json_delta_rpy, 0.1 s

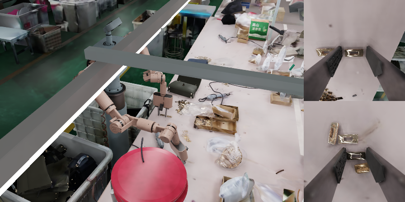R 642 -351 15, 18 21 -96, 75 -67 0, 38. L 374 68 13, 0 0 -100, -100 -4 0, 50. Camera 872 -1534 1286, -28 78 -56, 94 34 0

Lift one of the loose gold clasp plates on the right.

{"right": {"position": {"x": -0.8, "y": -0.1, "z": 5.0}, "grip": 0.39}, "left": {"position": {"x": 0.1, "y": -0.3, "z": 3.7}}}
